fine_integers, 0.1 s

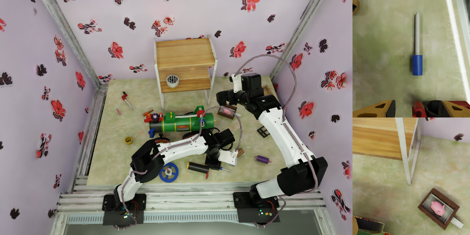R 413 -195 281, 73 20 -65, 26 -97 -1, 93. L 159 -134 81, -8 -30 -95, -96 28 -1, 37. Camera -129 44 961, 53 1 -85, -1 -100 -2
41273,-19537,28096,-27285,-3564,-12604,9300,15949,-13426,8127,17291,-22985,2854,3698

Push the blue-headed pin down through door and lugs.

41265,-19530,28072,-27289,-3567,-12596,9300,15798,-14638,5419,17435,-22809,3193,3672
